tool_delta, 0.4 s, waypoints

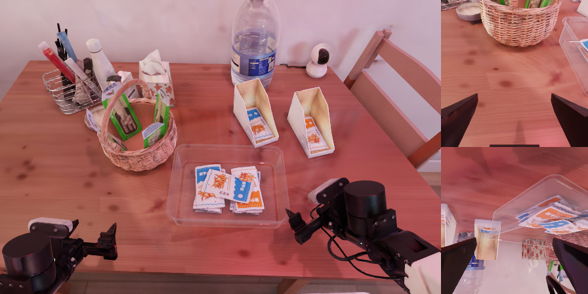R 192 596 281, -37 66 66, -85 5 -53, 88. L -278 604 229, 12 57 82, 99 -6 -11, 88. Camera 696, 0 80 59, 100 0 0

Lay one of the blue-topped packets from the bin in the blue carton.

R451549552467522463500
